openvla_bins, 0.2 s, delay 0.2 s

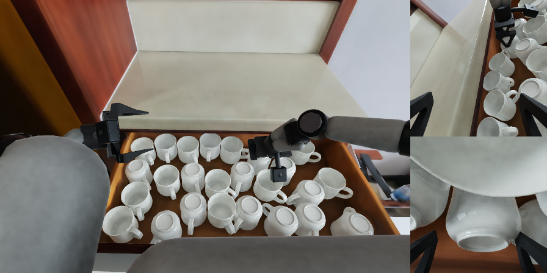R 201 57 701, -4 32 95, -99 8 -7, 82. L -145 -12 497, 87 -12 48, 14 99 -1, 86. Base. Camera 624, 1 -70 -72

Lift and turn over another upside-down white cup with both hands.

127 127 128 128 127 129 233 128 128 128 128 128 128 249 128 128 128
